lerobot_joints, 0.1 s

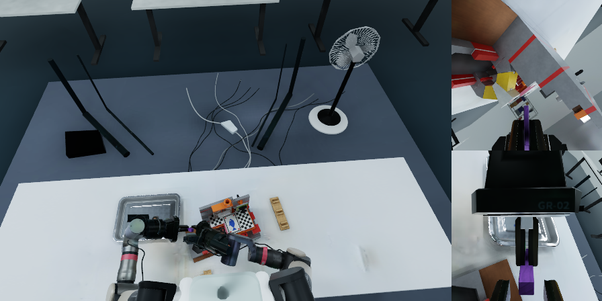R joints -44 -25 55 -113 -4 46 -101, 326 125 173, 52 70 -49, 80 -19 57, 30. L joints -26 37 5 -86 96 82 34, 351 168 153, 12 -88 -46, 80 -19 57, 3. Camera -96 -14 1426, 57 -3 -82, -8 -100 -2
{"right_j1.pos": -44.0, "right_j2.pos": -25.0, "right_j3.pos": 55.1, "right_j4.pos": -113.0, "right_j5.pos": -3.7, "right_j6.pos": 45.8, "right_j7.pos": -101.3, "right_grip.pos": 63, "left_j1.pos": -26.3, "left_j2.pos": 37.1, "left_j3.pos": 5.1, "left_j4.pos": -86.3, "left_j5.pos": 96.2, "left_j6.pos": 81.5, "left_j7.pos": 34.1, "left_grip.pos": 7}

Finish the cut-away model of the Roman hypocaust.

{"right_j1.pos": -44.2, "right_j2.pos": -24.6, "right_j3.pos": 55.2, "right_j4.pos": -112.4, "right_j5.pos": -3.6, "right_j6.pos": 45.4, "right_j7.pos": -101.4, "right_grip.pos": 64, "left_j1.pos": -26.3, "left_j2.pos": 37.1, "left_j3.pos": 5.1, "left_j4.pos": -86.3, "left_j5.pos": 96.2, "left_j6.pos": 81.5, "left_j7.pos": 34.1, "left_grip.pos": 0}
